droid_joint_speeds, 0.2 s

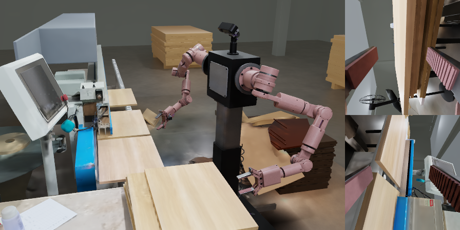R joints -117 46 47 -107 -121 37 57, 328 -307 101, 78 60 -18, 14 11 98, 80. L joints -21 -87 85 -97 -7 -52 78, 232 600 135, 98 -12 -18, -18 2 -98, 72. Camera 935 1679 923, -32 -88 -34, -94 34 0

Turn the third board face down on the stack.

[0.00, 0.00, 0.00, 0.00, 0.00, 0.00, 0.00, 0.00, -0.36, -0.01, 0.08, 0.47, -0.05, -0.33, 0.08, 0.24]
